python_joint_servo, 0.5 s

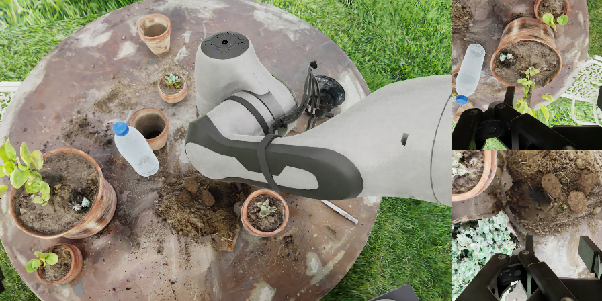R joints 15 10 11 -122 5 131 48, 496 -42 174, -5 8 -99, 45 89 5, 55. L joints 4 -64 8 -161 3 126 6, 344 366 389, 48 -1 -88, -2 100 -2, 89. Camera 220 34 841, 39 -14 -91, -34 -94 0
right.servo_j([0.265, 0.177, 0.193, -2.121, 0.085, 2.278, 0.844])
right.gripper.move(0.055)
left.servo_j([0.072, -1.111, 0.131, -2.806, 0.047, 2.192, 0.098])
left.gripper.move(0.089)

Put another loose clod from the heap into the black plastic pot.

right.servo_j([0.382, 0.266, 0.221, -2.099, -0.058, 2.357, 1.015])
right.gripper.move(0.054)
